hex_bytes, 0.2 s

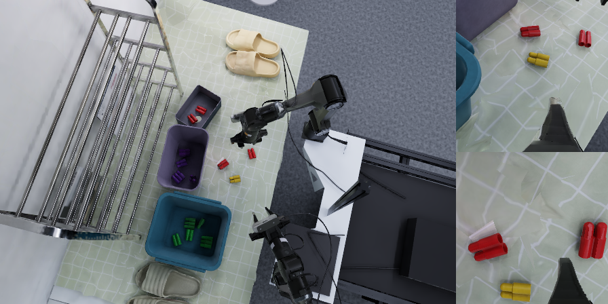R 79 1212 356, -1 99 -11, 96 4 27, 42. L 117 1131 79, -32 58 75, 90 -5 42, 43. Camera 1309, 0 97 26, 100 0 0

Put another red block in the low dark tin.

7F280D8007E88097FF92180080080080080080092E
